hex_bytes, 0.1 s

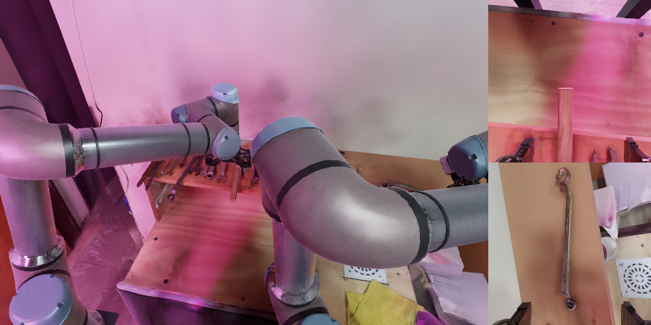R 570 534 602, 8 85 52, -33 52 -79, 88. L -52 670 753, 1 100 1, -99 1 10, 88. Camera 1029, 0 63 77, 100 0 0

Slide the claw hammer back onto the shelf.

8008008008008008000007FD8057FC800800800000
